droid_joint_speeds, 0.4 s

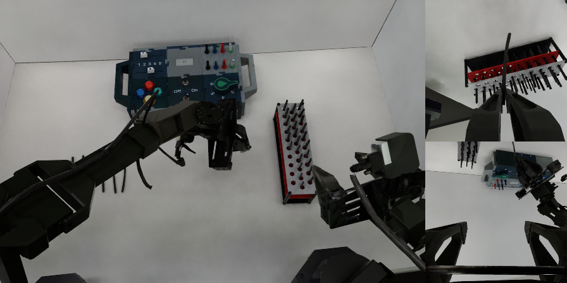R joints 31 -72 46 -17 63 20, 168 -247 385, 79 22 -57, -23 97 6, 71. L joints -44 23 3 -32 44 -99, 314 -130 175, 1 -53 -85, 95 -25 17, 3. Camera -31 -39 931, 43 -2 -90, -9 -100 -2

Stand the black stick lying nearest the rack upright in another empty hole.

[0.00, 0.00, 0.00, 0.00, 0.00, 0.00, 0.00, -0.07, 0.21, -0.47, -0.13, 0.27, -0.49, 1.00]
